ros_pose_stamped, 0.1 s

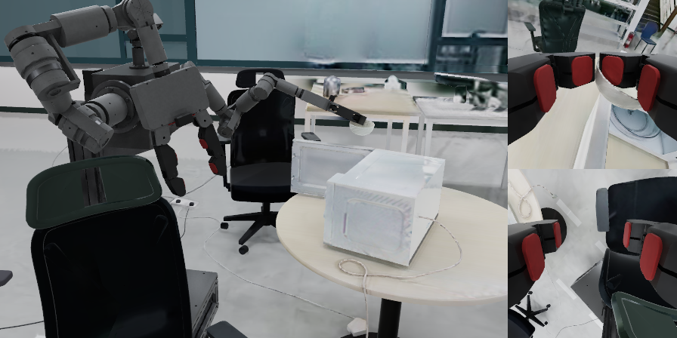R 415 -417 384, 28 2 -96, -66 -72 -21, 106. L 863 453 346, 93 -7 -35, -1 -98 19, 2. Base. Camera 796 -1549 847, -19 92 -34, 98 20 0
right_pose: {position: {x: 0.4151, y: -0.4166, z: 0.3839}, orientation: {x: -0.918, y: 0.370, z: -0.127, w: 0.062}}
right_gripper: {position: 0.1060}
left_pose: {position: {x: 0.8626, y: 0.4532, z: 0.3464}, orientation: {x: 0.820, y: 0.051, z: 0.564, w: 0.080}}
left_gripper: {position: 0.0018}
base: {forward: 0.0000, left: 0.0000, turn_left: 0.000}

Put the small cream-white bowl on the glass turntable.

right_pose: {position: {x: 0.4150, y: -0.4166, z: 0.3839}, orientation: {x: -0.918, y: 0.370, z: -0.127, w: 0.063}}
left_pose: {position: {x: 0.8578, y: 0.4135, z: 0.3430}, orientation: {x: 0.815, y: 0.096, z: 0.570, w: 0.049}}
left_gripper: {position: 0.0000}
base: {forward: 0.0000, left: 0.0000, turn_left: -0.001}
